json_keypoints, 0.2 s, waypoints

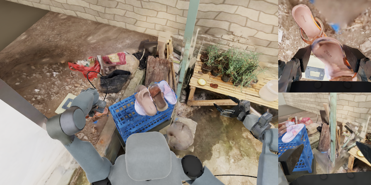R 309 -444 434, 88 38 -28, 39 -92 -1, 101. L 469 337 122, 14 20 -97, -95 31 -7, 61. Camera -101 23 1217, 54 -3 -84, -10 -99 -3
{"right": {"points": [202.8, -489.7, 467.7, 284.8, -388.2, 435.2, 332.5, -499.8, 433.5]}, "left": {"points": [452.1, 313.5, 238.4, 430.5, 350.0, 119.1, 507.3, 324.6, 125.0]}}

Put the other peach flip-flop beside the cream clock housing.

{"left": {"points": [422.7, 321.4, 157.2, 413.4, 351.9, 39.8, 451.5, 339.4, 40.4]}}
